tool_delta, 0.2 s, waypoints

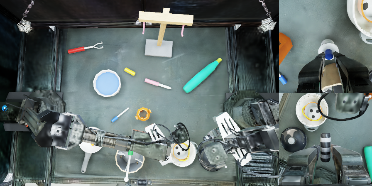R 234 629 -81, -28 95 -13, -43 0 90, 19. L 44 776 -116, 0 100 0, 42 0 -91, 14. Camera 843, -3 99 11, 100 3 0

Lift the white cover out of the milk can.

R500500500500500500481 L498499510499500500486
